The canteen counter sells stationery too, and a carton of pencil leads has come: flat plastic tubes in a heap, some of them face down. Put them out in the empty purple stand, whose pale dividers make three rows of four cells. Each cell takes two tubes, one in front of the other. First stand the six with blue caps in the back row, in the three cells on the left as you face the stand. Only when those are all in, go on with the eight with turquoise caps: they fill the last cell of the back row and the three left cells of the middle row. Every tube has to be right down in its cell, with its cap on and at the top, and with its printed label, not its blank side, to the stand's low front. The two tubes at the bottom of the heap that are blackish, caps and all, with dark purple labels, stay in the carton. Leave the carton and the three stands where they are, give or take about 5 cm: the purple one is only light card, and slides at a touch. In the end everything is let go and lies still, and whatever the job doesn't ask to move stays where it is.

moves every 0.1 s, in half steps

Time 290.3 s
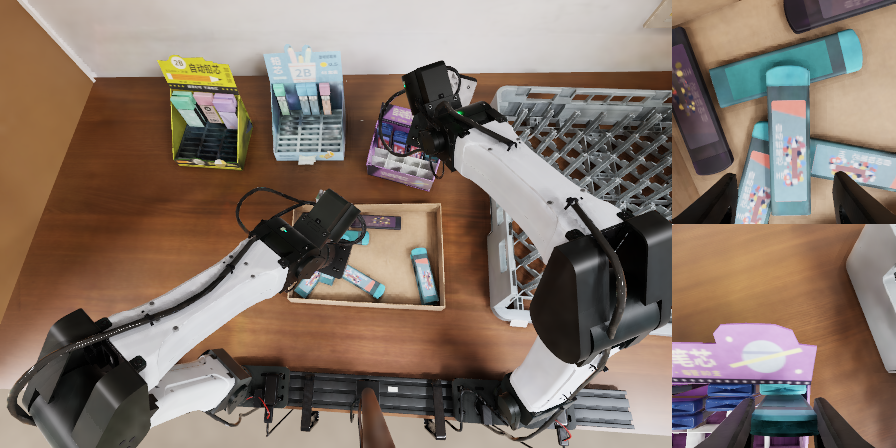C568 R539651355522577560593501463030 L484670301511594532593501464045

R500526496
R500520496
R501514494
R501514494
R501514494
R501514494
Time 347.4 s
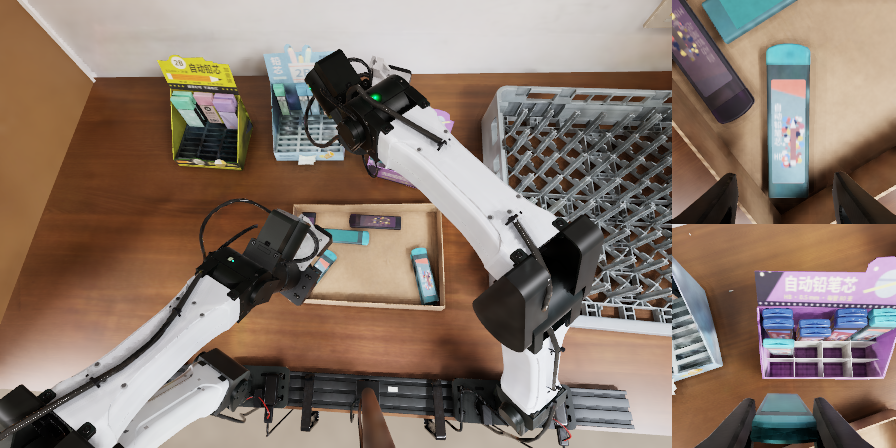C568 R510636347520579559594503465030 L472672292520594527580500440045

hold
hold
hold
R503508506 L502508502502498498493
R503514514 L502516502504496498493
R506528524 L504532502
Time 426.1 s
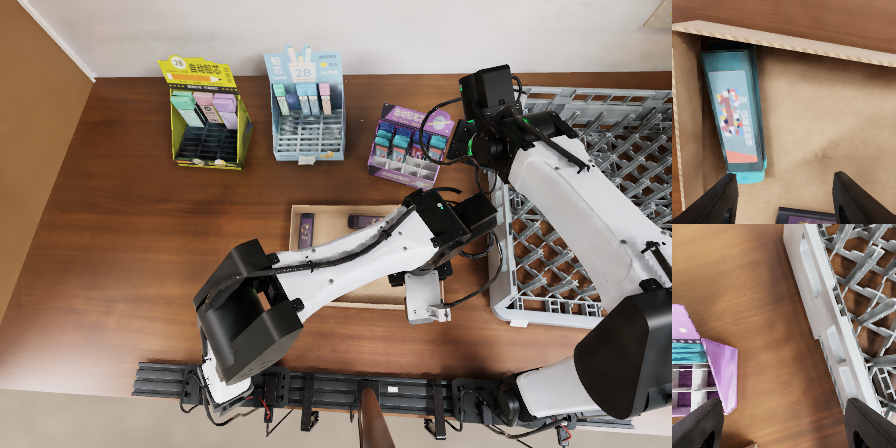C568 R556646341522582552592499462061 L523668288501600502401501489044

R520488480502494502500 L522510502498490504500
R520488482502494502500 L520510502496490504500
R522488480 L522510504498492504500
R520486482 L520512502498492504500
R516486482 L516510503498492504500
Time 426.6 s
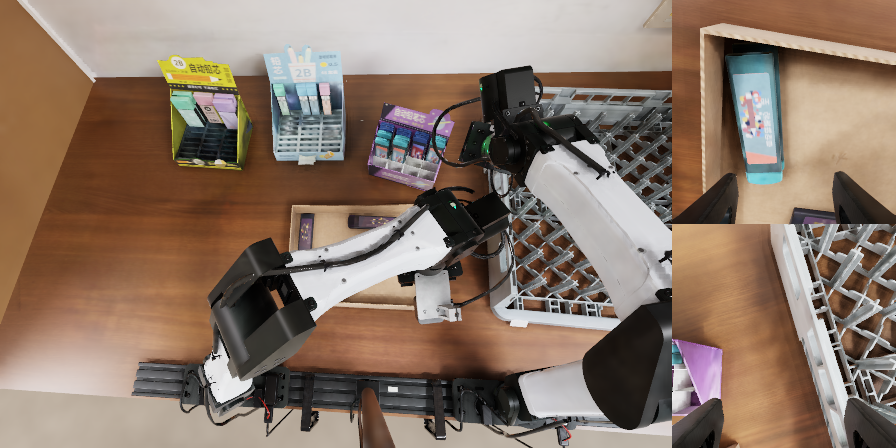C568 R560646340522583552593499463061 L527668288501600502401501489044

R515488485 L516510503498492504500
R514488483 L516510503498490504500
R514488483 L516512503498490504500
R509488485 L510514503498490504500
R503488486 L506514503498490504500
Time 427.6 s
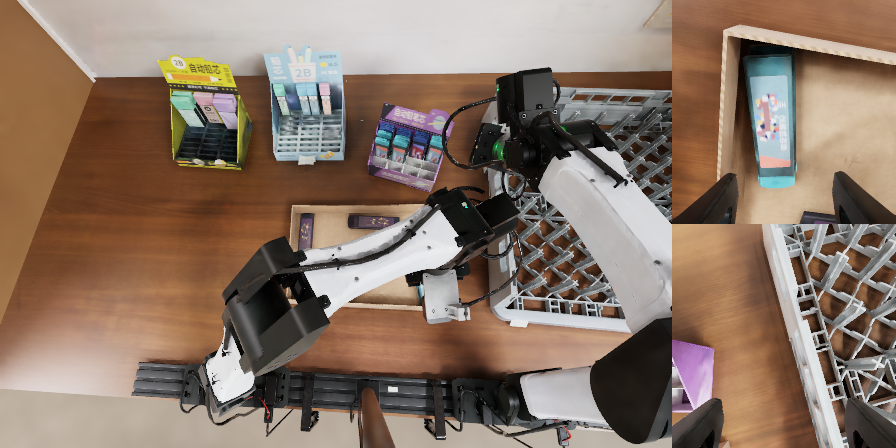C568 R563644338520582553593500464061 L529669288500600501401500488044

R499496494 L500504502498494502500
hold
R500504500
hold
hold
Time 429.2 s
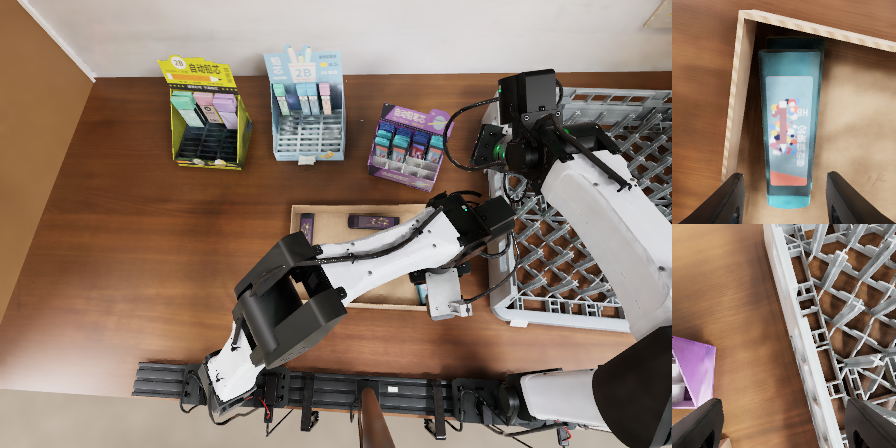C568 R563644338520582553593501464061 L532676290502600502401502484038

L486534505
L486530505
L486526503
L486520501
L486518501
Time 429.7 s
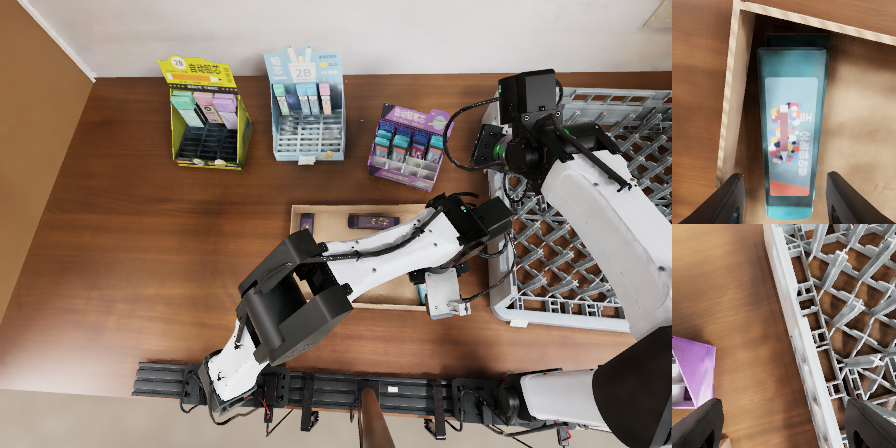C568 R563644338520582553593501464061 L532678291501600502401502484038

L486516501
L486516501
L486516501
L490512501
L494506499
hold
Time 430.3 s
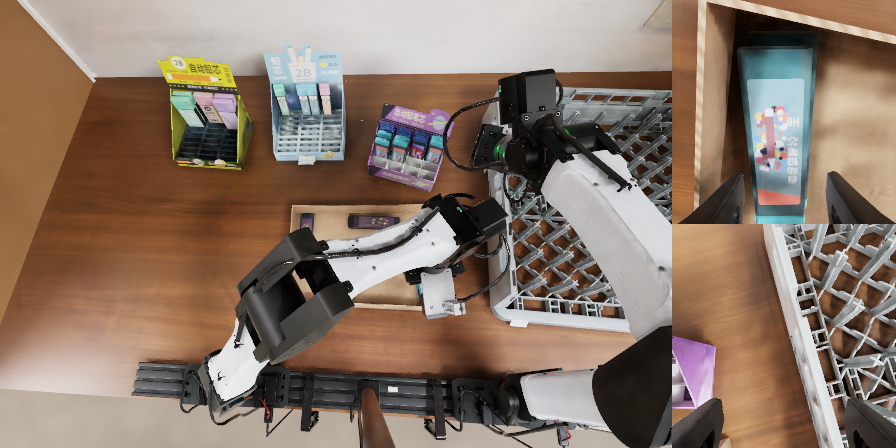C568 R563644338520582553593501464061 L530680291500600501401500485038

hold
hold
hold
L502504502500498498500
L504510502
L502510502500496500500
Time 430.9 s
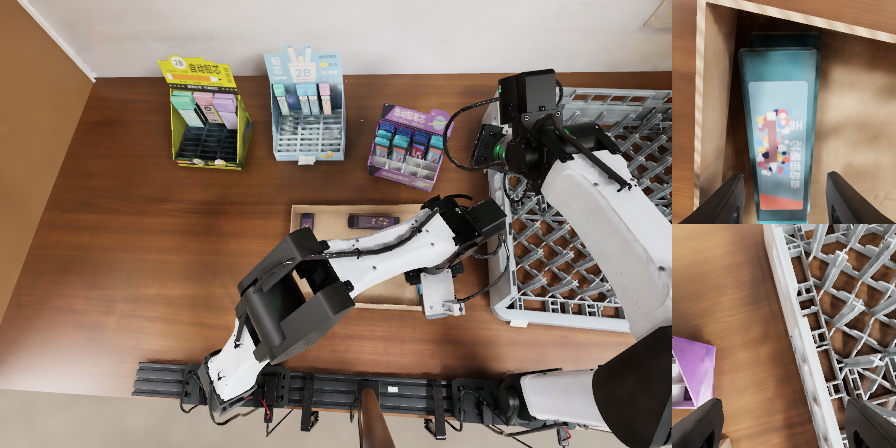C568 R563644338520582553593501464061 L531681291501600501401501485038

L502514500
L502518500498492502500
L500520500498494504500
L500520498498496504500
L502512500
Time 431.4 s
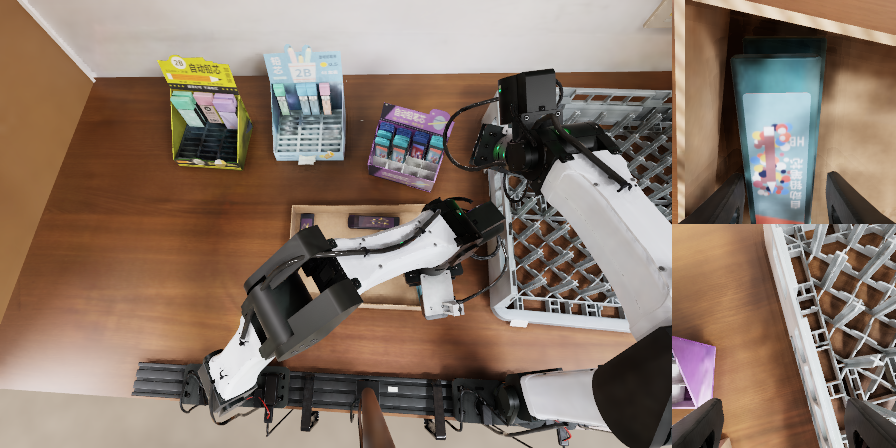C568 R563644338520582553593501464061 L531684291499600500401499485038

L502504502
hold
hold
hold
hold
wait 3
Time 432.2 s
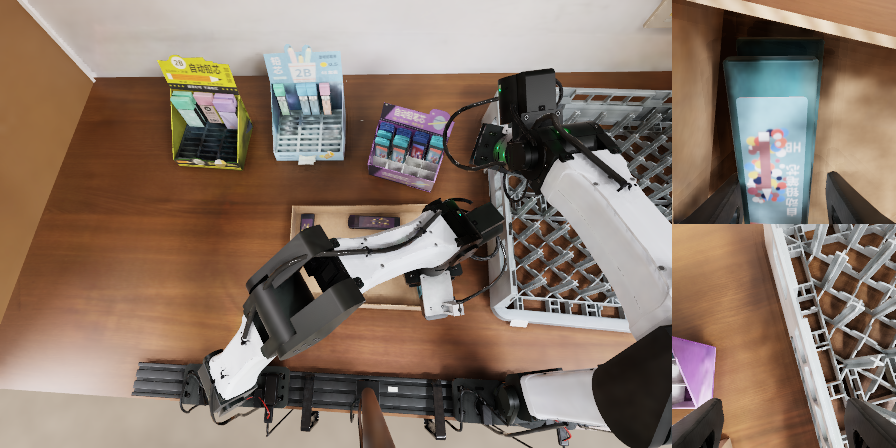C568 R563644338520582553593501464061 L530685291499600500401499484038

L504496502
L504494502
L504494502
L504494502
L504494502
L504496502
L502496502
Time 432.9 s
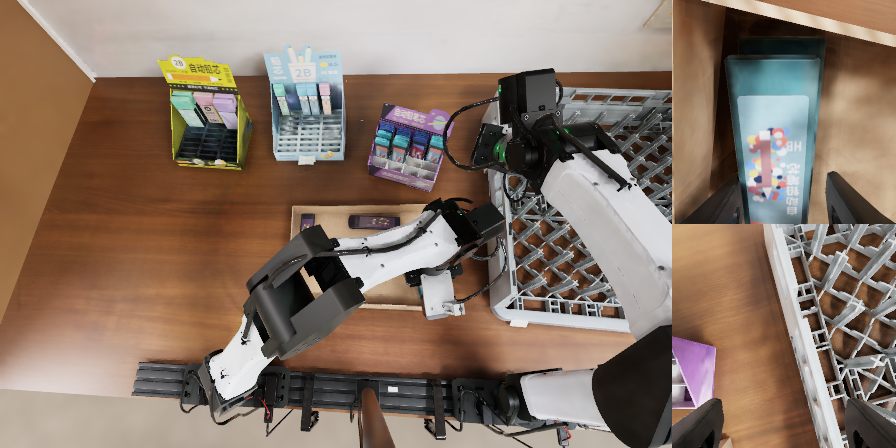C568 R563644338520582553593501464061 L531685291499600500401499483038

hold
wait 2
R482492498500496502500 L502498500502502500485
R463482495500490504500 L500498500500500500485
R445482487497484508500 L500498502500500500492
R426486479493478511500 L500498502500500500493
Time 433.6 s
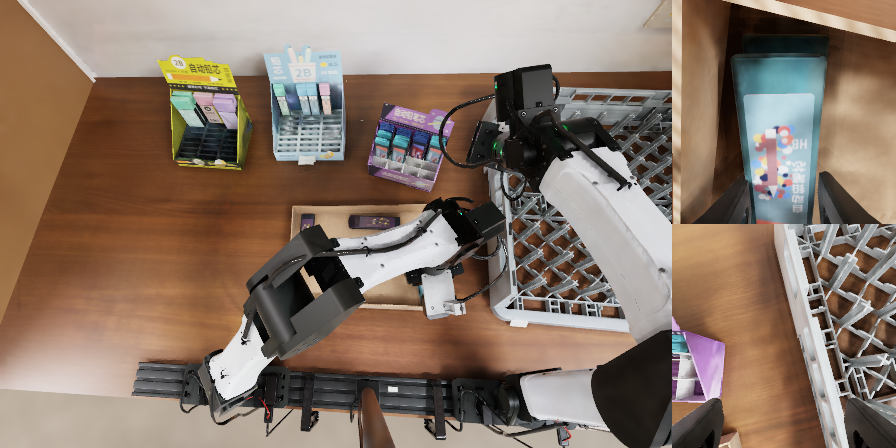C568 R559642337517583553595501468061 L531684292500600500401500483030

R411486474491474513500 L502484502502502498493
R403482473493472513500 L502468502
R422482479495478512500 L504464504502500496490
R422482477493478513500 L496452504
R417480475493478513500 L486442505
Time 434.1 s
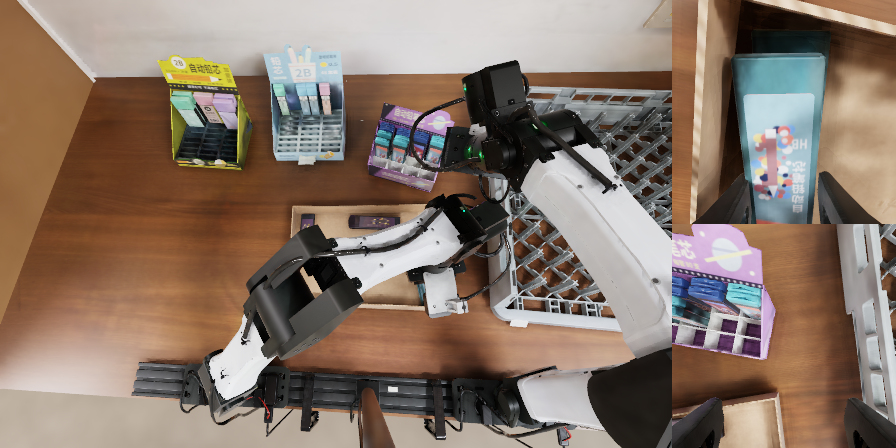C568 R545639334505586551598505482061 L531682292499600499401498483030

R418484477493478513500 L486436505
R413488476491476513500 L479432510514500499490
R411490474487476513500 L465438507521500506490
R417490475489478513500 L458450504521500510490
R413488474489478513500 L448460503525500514490
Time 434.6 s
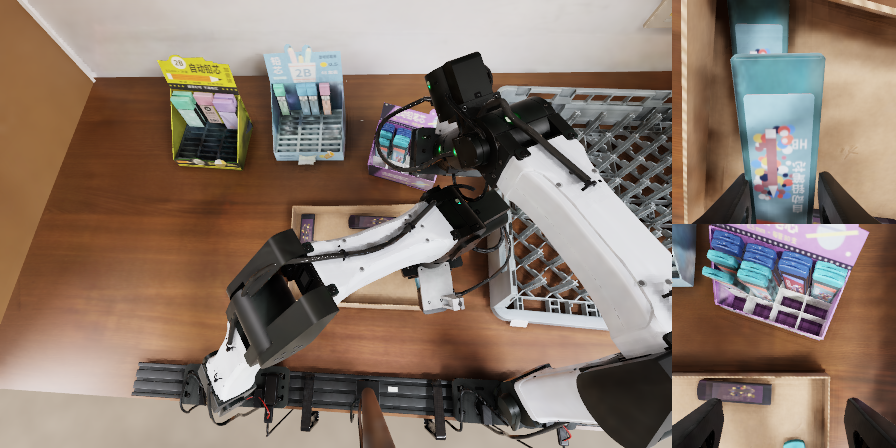C568 R529635331492588547599510497061 L527673294496600508402498482030

R413488470487478511500 L442468501530500517490
R417490473489480511500 L446472501528500516490
R415488472489478513500 L440470505532500515490
R413488470487478511500 L433470510534500517490
R419488471487480511500 L439472510532500515490
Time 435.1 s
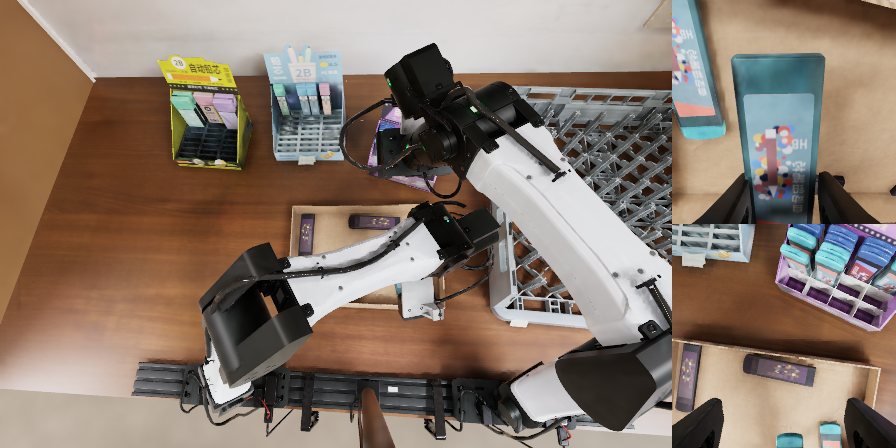C568 R514631328482590541598515511061 L516670294485596523402489482030

R415490470487480511500 L439472512534500515490
R415488468485480511500 L435474512536500517490
R419490469485482511500 L439474510532500515490
R417490467485480511500 L439472512534500515490
R415488466483480510500 L435470514536500517490
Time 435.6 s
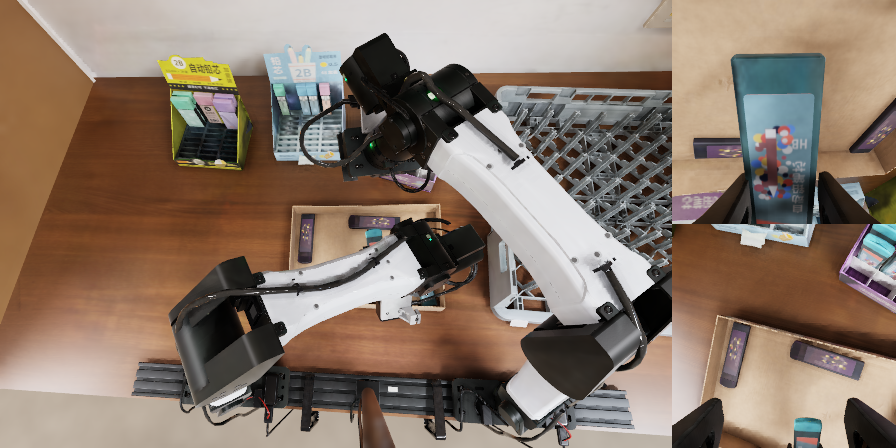C568 R499628324474591532596520522061 L506667296476588540403483480030

R421490467485482509500 L439472512534502517490
R415490466485482509500 L437468514538502517490
R414488464483480510500 L433466514540500516490
R423490469487484509500 L439468512535500515490
R424500465485484509500 L435464516538500517490
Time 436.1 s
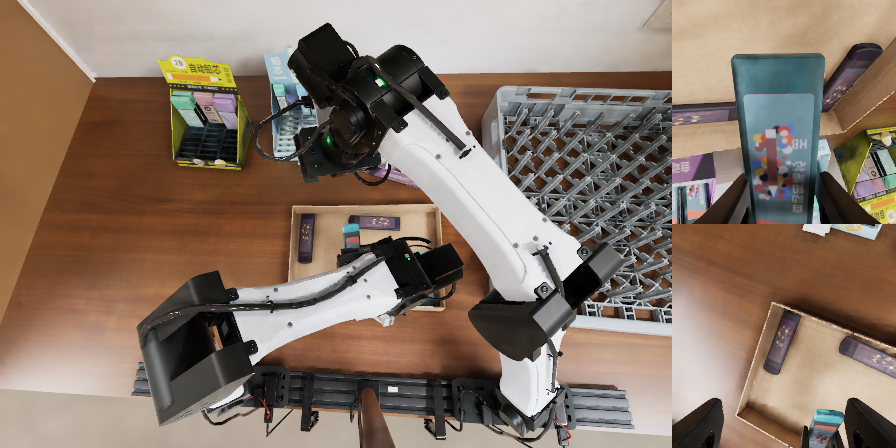C568 R484624321467592523591526531061 L495663298468576556405477477030

R426508459482484506500 L429460518542502520490
R438530455486488505500 L419454519548502524490
R452552454490494505500 L420448521550502524490
R480546458488498501500 L443456517540502518490
R500522454490500501500 L449456517536502517490
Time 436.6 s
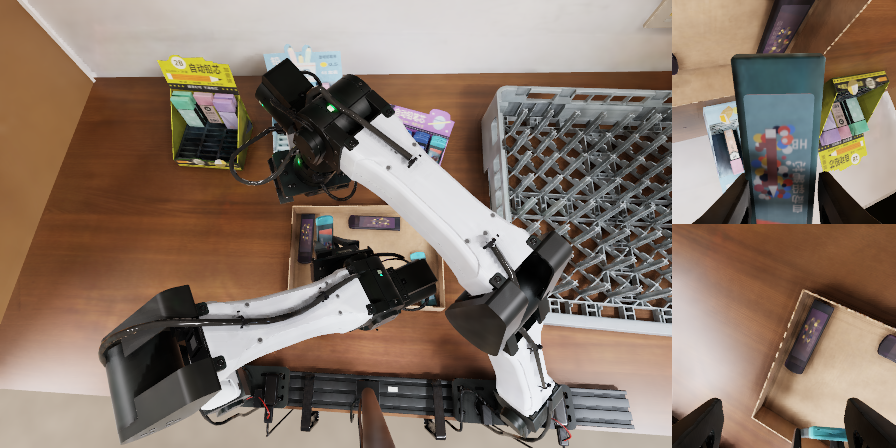C568 R474635318466593515590528534061 L483657301460557572408471472030

R500496460499500506500 L451460514534500517490
R500498458 L447462513534500517490
R500496458 L457468510527500514490
R503492466 L461470510525500512490
R503486472 L463472509521500510490
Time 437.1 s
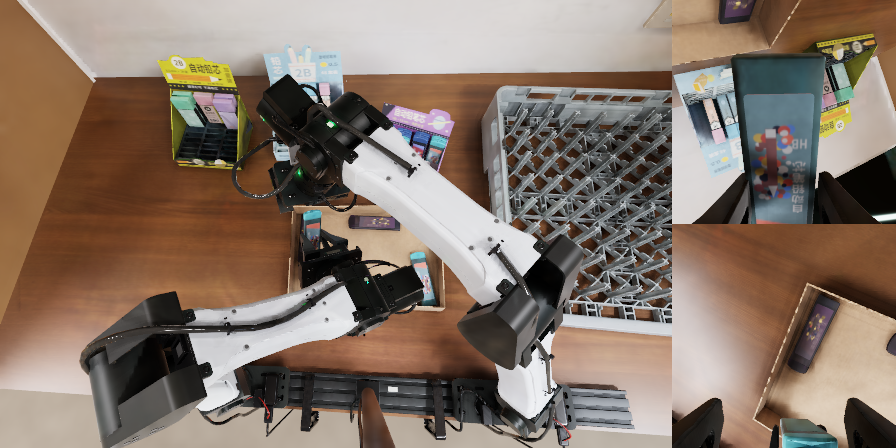C568 R474637315465592515590529534061 L477653303458543580410470468030

R504482474 L465474507519500510490
R504480474 L466476505517500512490
R504482474 L468478505515500513490
R502482478 L466480505515500513490
R501490486 L466480505515500513490
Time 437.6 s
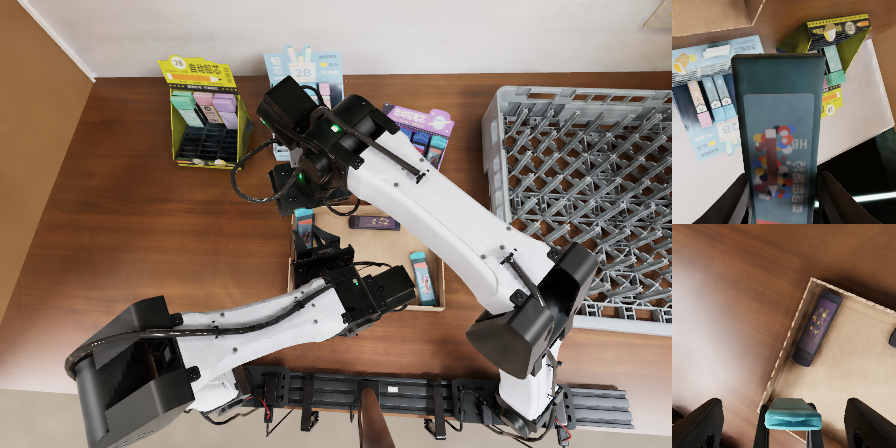C568 R474635313463592516589530534061 L474650304457535583411471466030

R499500492 L472482503511500513490
R500506496 L478486500507500511490
R500506498 L480488500507500509490
R500504498 L482490500505500508490
R500504500 L482492500505500508490
